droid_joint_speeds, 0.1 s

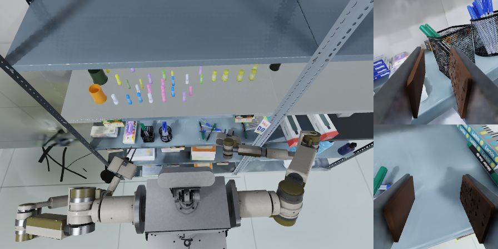R joints -35 52 -113 5 88 100, 497 -296 84, 75 -23 -63, -29 -96 0, 44. L joints 72 27 -98 101 62 -134, 399 315 93, 92 -40 -1, -38 -87 -30, 21. Camera -111 4 1361, 47 -2 -88, -4 -100 0

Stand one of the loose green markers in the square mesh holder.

[-0.10, -0.50, -0.02, 0.01, -0.17, 0.23, 0.46, 0.00, 0.00, 0.00, 0.00, 0.00, 0.00, 0.74]
